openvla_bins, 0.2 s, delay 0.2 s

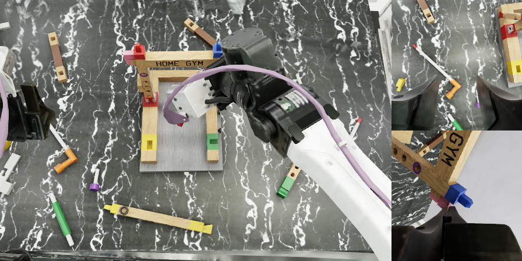R 63 -141 641, -33 -43 84, -42 -73 -54, 0. L -298 -37 645, 16 -51 85, 99 8 -14, 48. Camera 803, 2 -34 -94

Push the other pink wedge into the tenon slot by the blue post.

137 126 121 127 127 131 0 139 145 138 119 127 127 138
